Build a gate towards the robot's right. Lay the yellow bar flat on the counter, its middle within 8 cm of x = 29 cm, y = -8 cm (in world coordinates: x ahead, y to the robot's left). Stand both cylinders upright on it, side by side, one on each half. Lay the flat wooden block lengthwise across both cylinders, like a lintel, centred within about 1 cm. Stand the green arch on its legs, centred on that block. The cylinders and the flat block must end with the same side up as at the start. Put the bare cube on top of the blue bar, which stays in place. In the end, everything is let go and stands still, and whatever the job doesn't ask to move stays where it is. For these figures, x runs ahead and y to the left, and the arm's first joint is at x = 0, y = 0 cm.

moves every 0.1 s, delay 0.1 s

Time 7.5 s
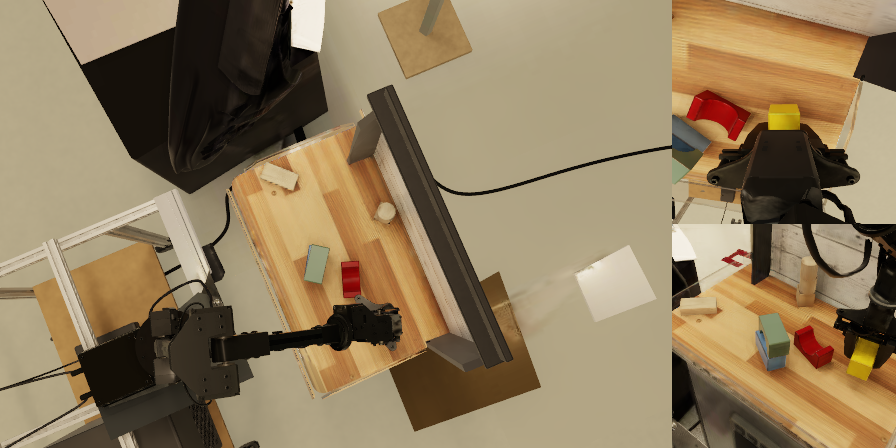C585 R515793234500600500447499585028

R505511494500504500490
R504510495
R504509495
R504505496
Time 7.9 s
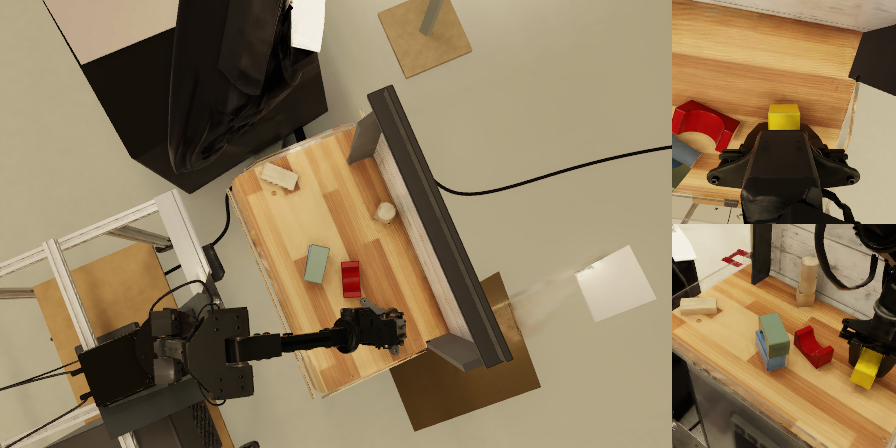C585 R516797233499600500449499586028

R503505497
R503506497
R503507497
R502506497
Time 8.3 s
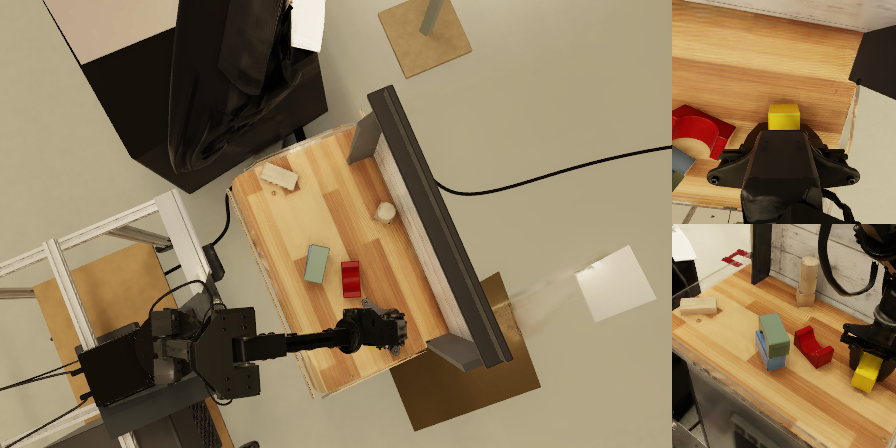C585 R517799233500600500449499586028

R502503497
R501501497
R501501497
R502500497
R502500497
R501501497
R501501497
R501500498
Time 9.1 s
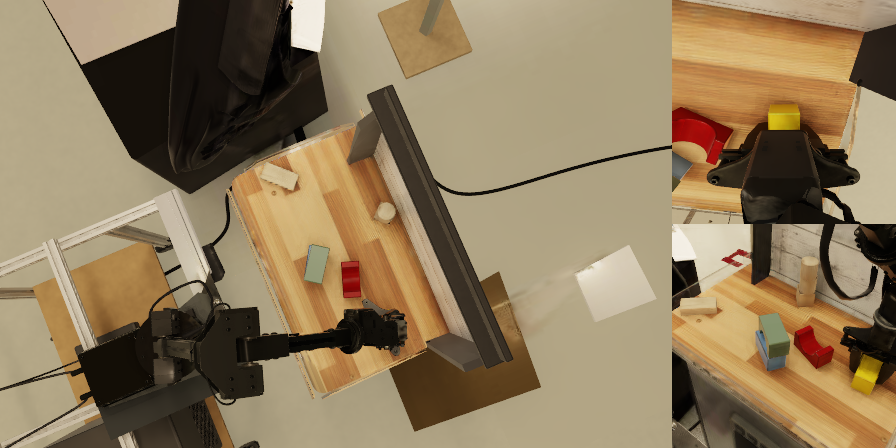C585 R517800232500600501450500586028

hold
hold
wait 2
R500500500500500499515
R500500500500500499515
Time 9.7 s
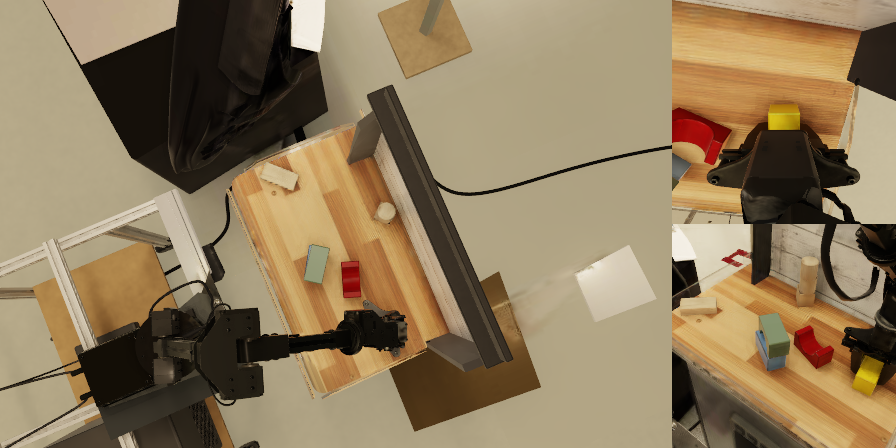C585 R517800232501600501450500587031

R500500500500500500511
hold
hold
hold
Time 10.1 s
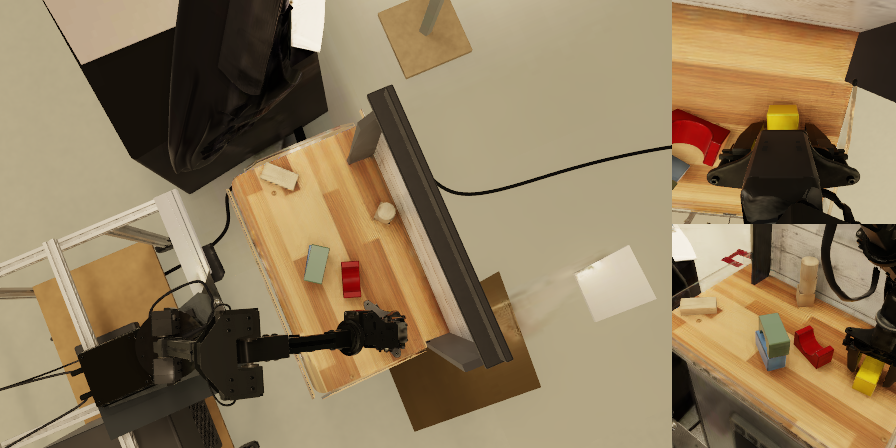C585 R518800232501600501450500587042

hold
R500493500500500500509
R500486500500500500509
R500478504500500499506
R501471508
R503468524502501494500
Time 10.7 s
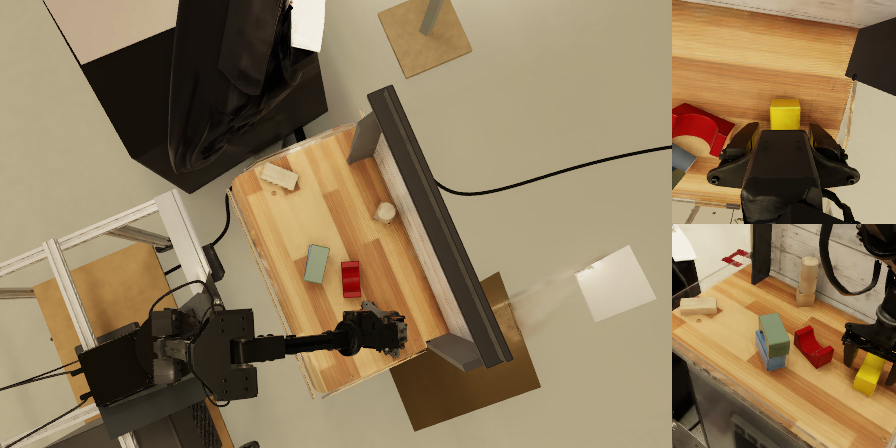C585 R517795232499600501452499587050

R503469539505501490500
R501475546505499490500
R500480542504499491500
R500484538504500492500
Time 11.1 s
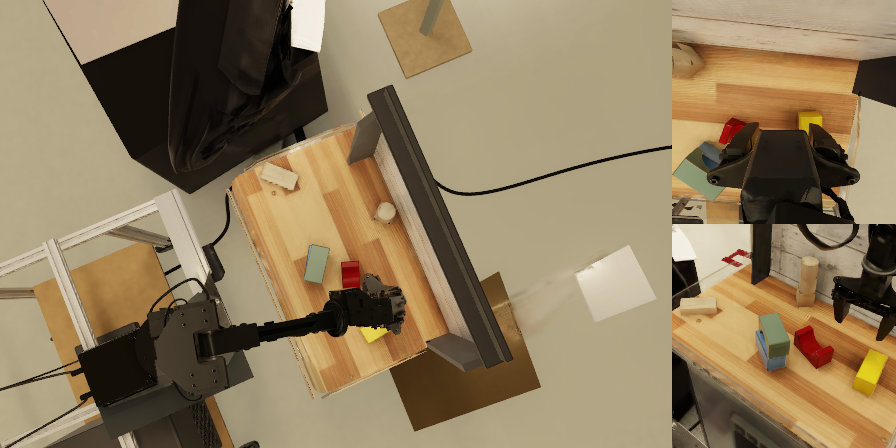C585 R518785246512599506454500589050

R499489524503499495500
R499490525503498495500
R501487530503500493500
R500486534503500493500
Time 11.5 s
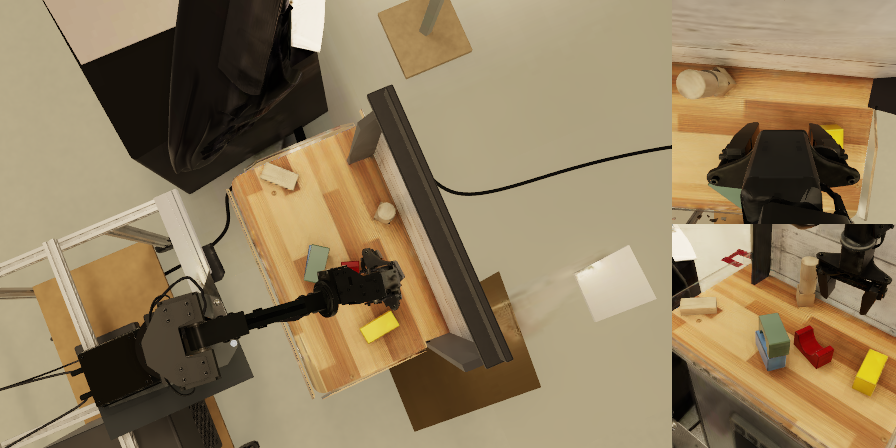C585 R518782254517598510456499590050

R499489528503498494500
R501491521502498494500
R502492518501500495500
R501492518501499495500
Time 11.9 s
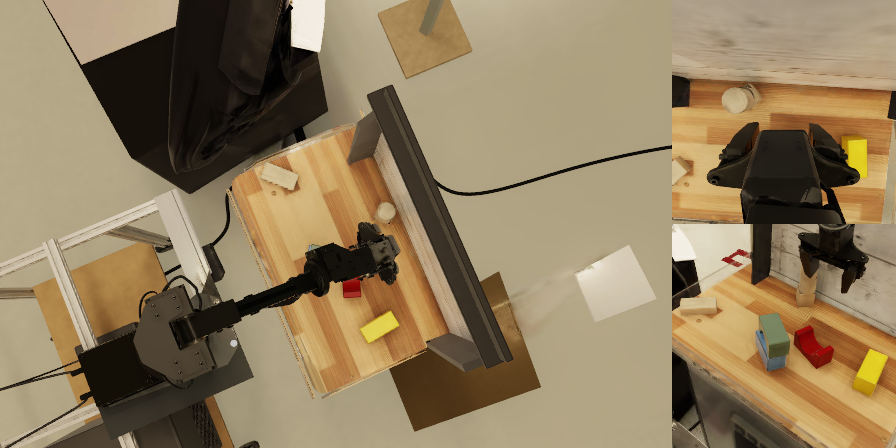C585 R517779264523597513457498590050

R501493516502498496500
R500495513501499497500
R501495512501499497500
R501495512501498497500
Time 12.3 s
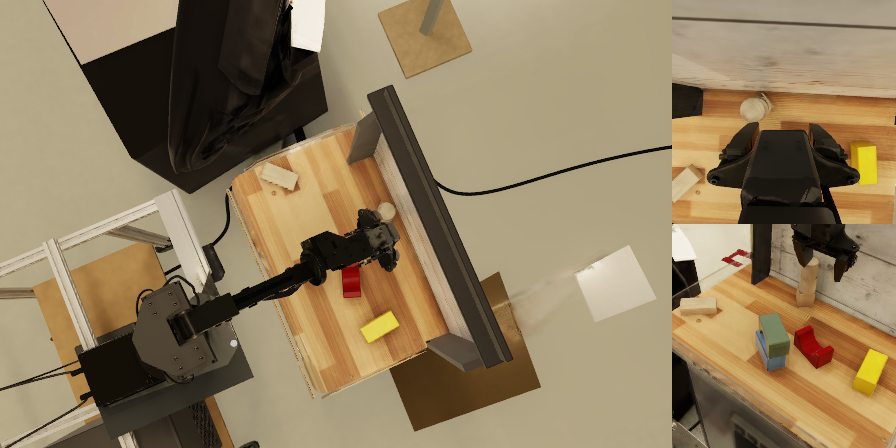C585 R518778269526595515457498590050

R501495510501499497500
R500496511501499497500
R500496509500499497500
R500497506
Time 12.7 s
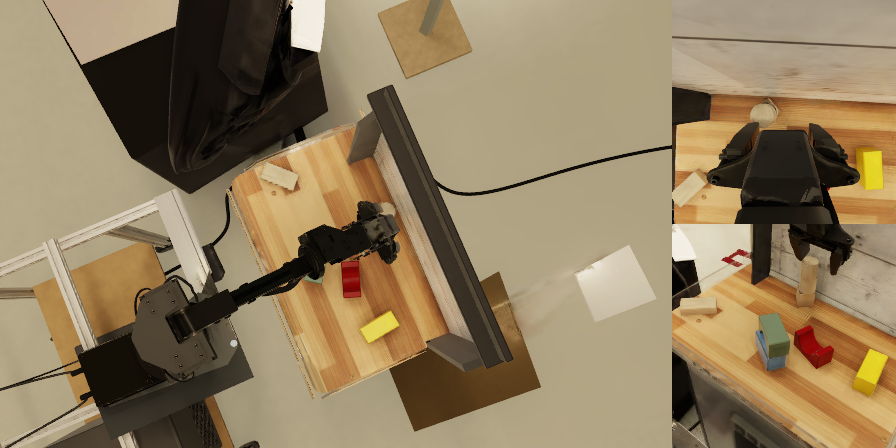C585 R518777271529595515457498590050

R500497504
R501497504
R501498504
R500498502
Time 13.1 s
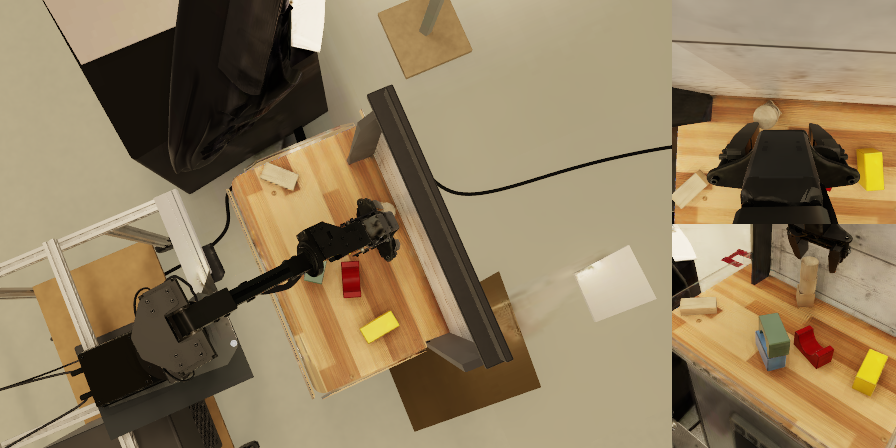C585 R518776272530594516456499590050

hold
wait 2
R499501508
R499503515501500499500
R502510516501500498500
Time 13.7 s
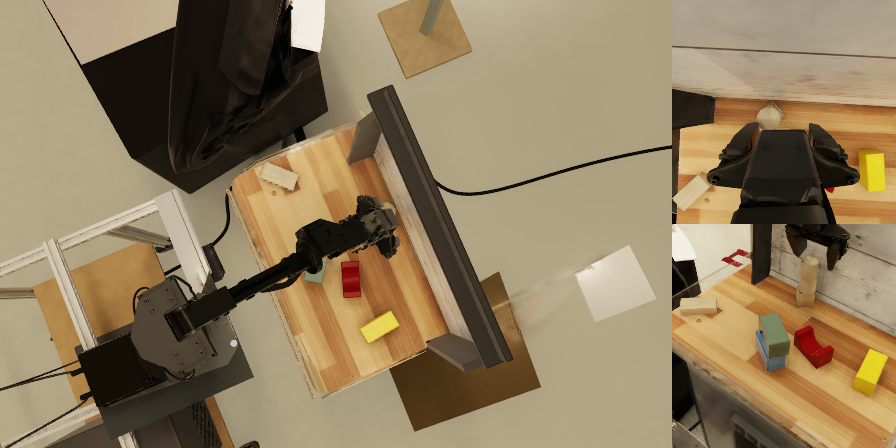C585 R518775275532593517456499590050

R504515512
R503516507500500500500
R501514503
R500512501
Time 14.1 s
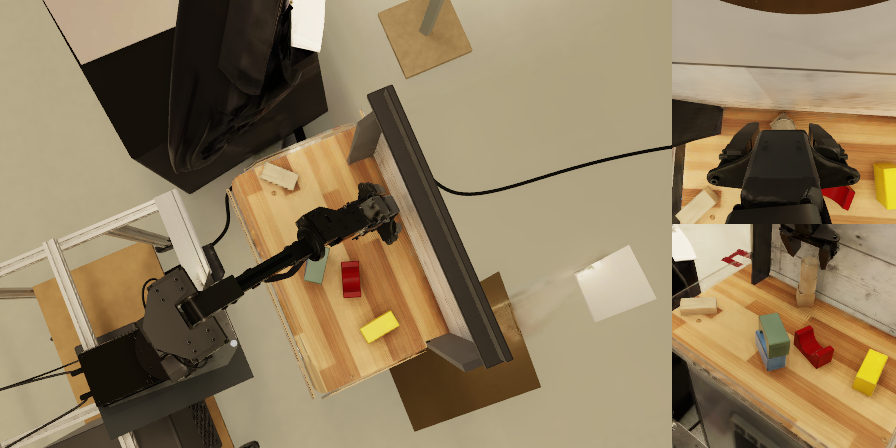C585 R519780279534592518457499590050

R500513499
R499510499
R498510498
R498510498
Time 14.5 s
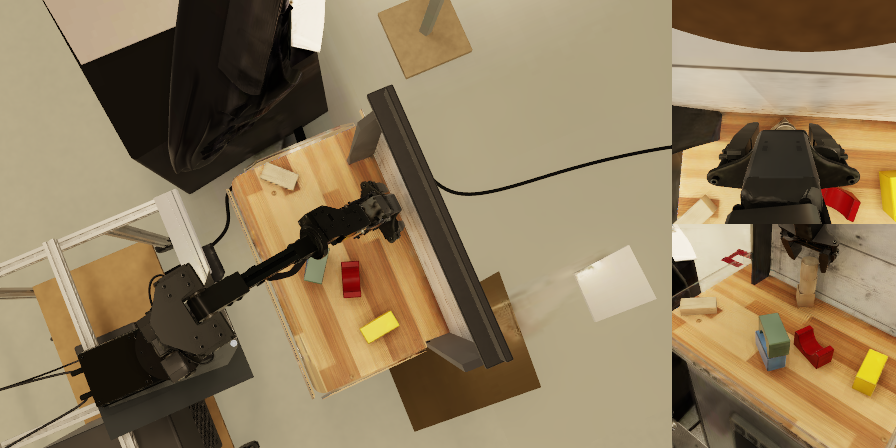C585 R520782279535592519457498590050

R498511498
R498509498
R498505498499500501466
R498501498499500501466
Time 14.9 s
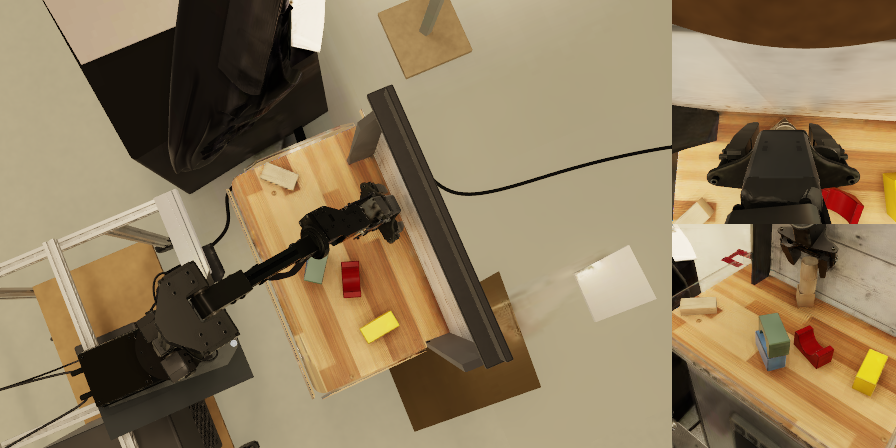C585 R520784279535592518457499590039

R498501498499500501479
R498502499500500501490
R499502499500500501490
R499502499499500501490
R498502499
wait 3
R498494498
R497488497
R495487483
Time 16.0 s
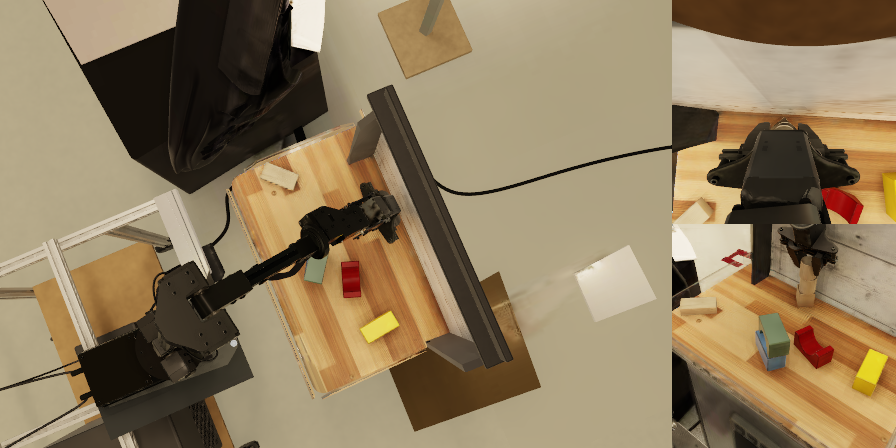C585 R520784279534592518456499590028

R494488471
R496491478
R501496473501501500490
R499499467
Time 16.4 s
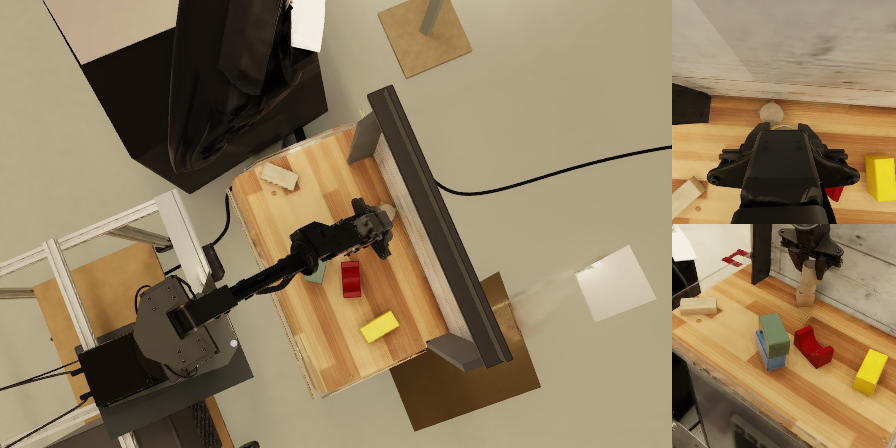C585 R516781272533593517454500589028

R499499459
R501498474
R502498475501501498490
R501500468
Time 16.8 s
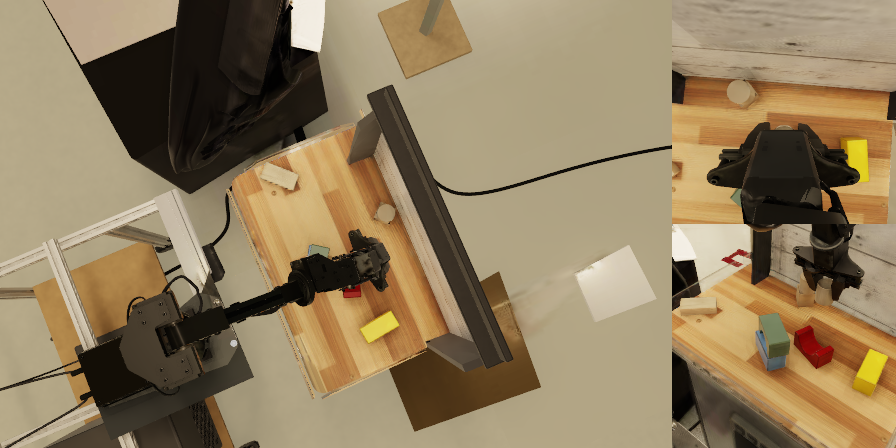C585 R515782260531593518452499587028

R500501459
R502500472
R501501474501501499490
R501502468
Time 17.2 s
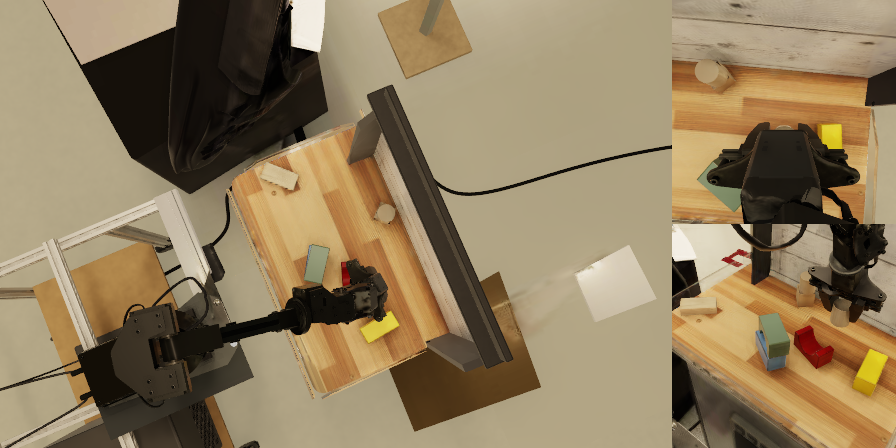C585 R514783249531593519450499587028

R500503459500502499490
R501501473
R500503479
R500505478500500499490
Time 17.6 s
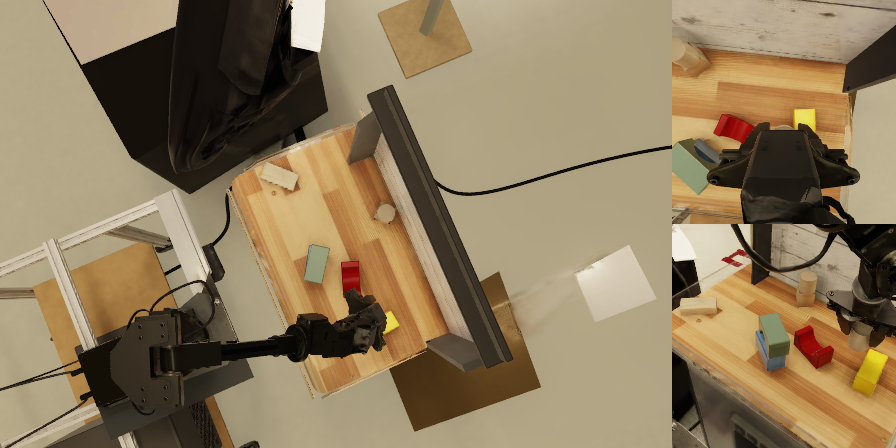C585 R514785238531593519451499587028

R501506475
R501504481
R501506489
R500510493
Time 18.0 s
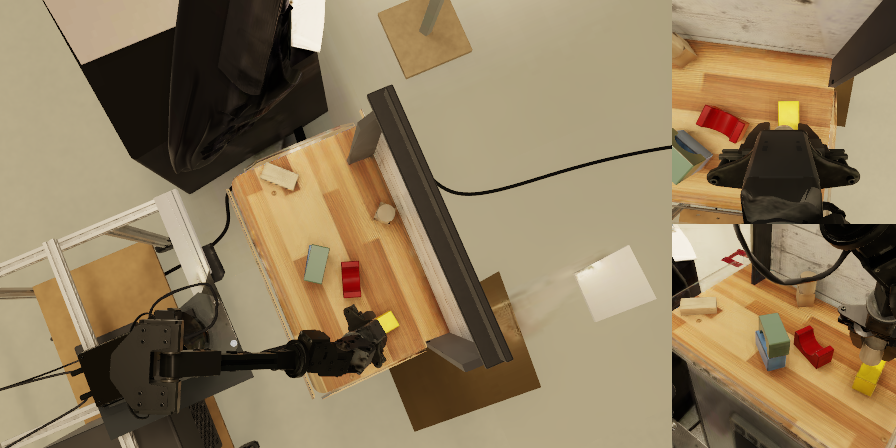C585 R514786232534592519450500587028

R500511494
R500509494
R501506495
R501506496
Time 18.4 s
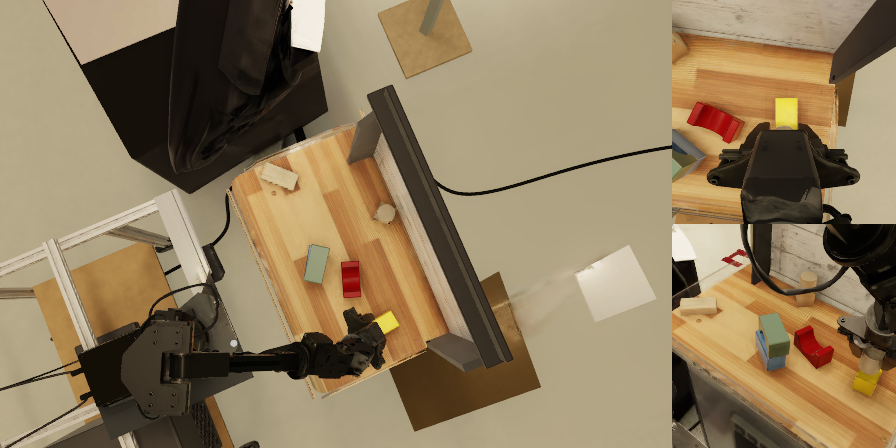C585 R514789231533592519450500587028

R501507496
R501508496
R500507496
R501503496
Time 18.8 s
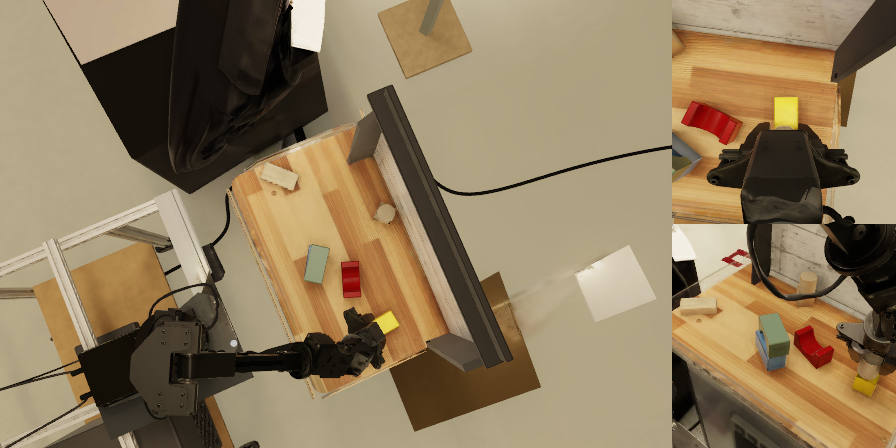C585 R514792231533592519450500587028

R501501496
R501500496
R501500496
R501500496
R501500498
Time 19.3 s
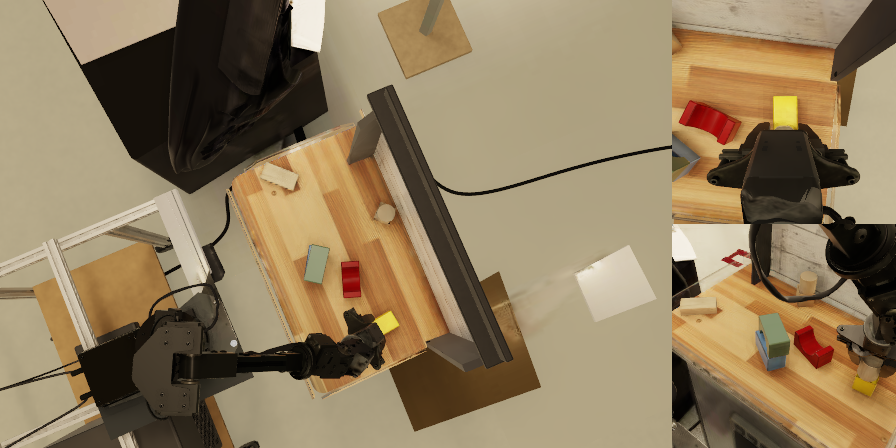C585 R514792231533592519451500587028

hold
hold
R500500499500500500515
R500500499500500500515
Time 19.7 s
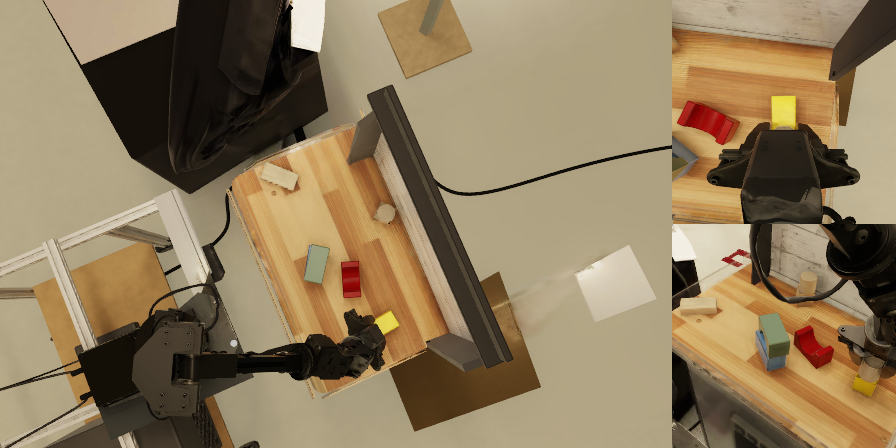C585 R514792230534592519451500587029

R500500500500500501511
hold
hold
hold
